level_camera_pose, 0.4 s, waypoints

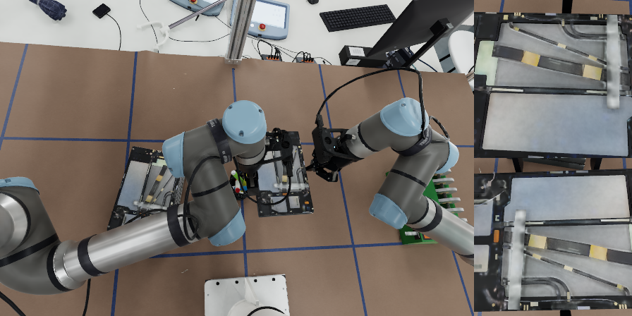R 334 722 275, -24 97 -2, -9 0 100, 0. L 163 734 255, 25 97 2, 10 -1 -99, 88. Camera 980, 16 92 37, 99 -17 0
R584681319476597498491500600000 L541683314525597502510499401088

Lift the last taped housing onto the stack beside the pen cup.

R566668314474596498494500600000 L525671312526597501506500400088
